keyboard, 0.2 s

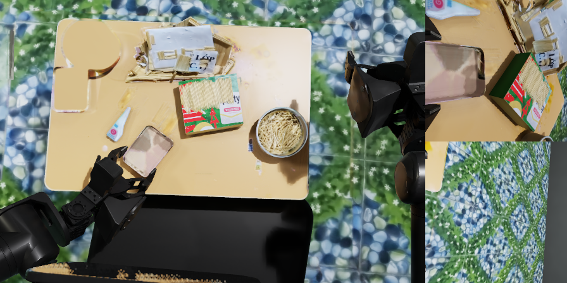R 305 792 255, -9 58 81, 99 0 11, 105. L -172 981 50, 47 66 58, 78 0 -62, 76. Camera 1012, 0 100 10, 100 0 0

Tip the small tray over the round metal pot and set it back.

L> f9 z17
